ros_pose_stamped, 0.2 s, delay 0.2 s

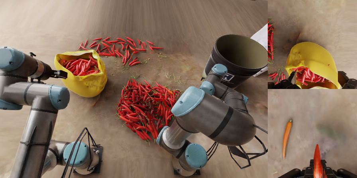R 405 -444 112, 0 1 -100, -87 50 1, 17. L 321 417 422, 48 0 -88, 0 100 0, 87. Camera -157 36 1031, 56 -2 -83, 1 -100 3
right_pose: {position: {x: 0.4047, y: -0.4440, z: 0.1122}, orientation: {x: -0.501, y: 0.865, z: 0.004, w: 0.001}}
right_gripper: {position: 0.0166}
left_pose: {position: {x: 0.3212, y: 0.4171, z: 0.4222}, orientation: {x: -0.002, y: 0.969, z: 0.000, w: 0.247}}
left_gripper: {position: 0.0871}

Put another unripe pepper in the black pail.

right_pose: {position: {x: 0.4044, y: -0.4438, z: 0.1523}, orientation: {x: -0.501, y: 0.866, z: 0.002, w: 0.002}}
right_gripper: {position: 0.0165}
left_gripper: {position: 0.0872}
